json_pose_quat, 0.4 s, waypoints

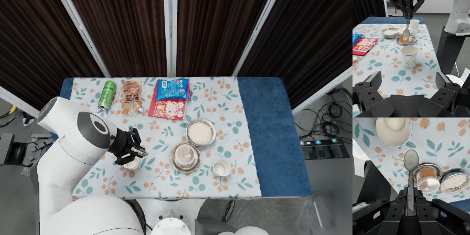R 336 81 201, -10 -51 -85, 95 -31 8, 9. L 322 368 180, 2 -91 -42, -100 -2 0, 85. Camera 185 -35 882, 39 -1 -92, 1 -100 2
{"right": {"position": [0.336, 0.081, 0.201], "rotation": [0.187, 0.784, 0.558, -0.196], "gripper": 0.009}, "left": {"position": [0.322, 0.368, 0.180], "rotation": [0.375, 0.603, -0.590, 0.383], "gripper": 0.085}}

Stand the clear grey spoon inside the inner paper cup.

{"right": {"position": [0.326, 0.120, 0.213], "rotation": [0.169, 0.770, 0.571, -0.229], "gripper": 0.000}, "left": {"position": [0.322, 0.368, 0.179], "rotation": [0.376, 0.604, -0.588, 0.385]}}
